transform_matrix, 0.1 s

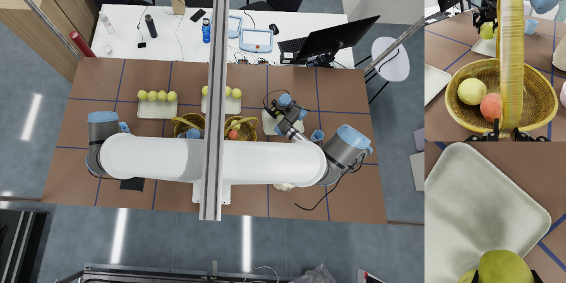R 556 -469 66, 22 -16 -96, 71 71 5, 72. L 315 -74 128, 23 -67 -70, -92 -39 7, 22. Camera -171 -12 1587, 29 2 -96, 5 -100 0
right matrix: -0.671 0.708 0.223 0.556 0.690 0.705 -0.161 -0.469 -0.271 0.046 -0.961 0.066; gripper: 0.072
left matrix: 0.322 -0.917 0.234 0.315 -0.630 -0.392 -0.671 -0.074 0.707 0.069 -0.704 0.128; gripper: 0.022

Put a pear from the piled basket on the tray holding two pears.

right matrix: -0.663 0.716 0.219 0.560 0.700 0.696 -0.158 -0.467 -0.265 0.048 -0.963 0.066; gripper: 0.033
left matrix: 0.322 -0.918 0.233 0.315 -0.630 -0.391 -0.671 -0.074 0.707 0.069 -0.704 0.128; gripper: 0.000
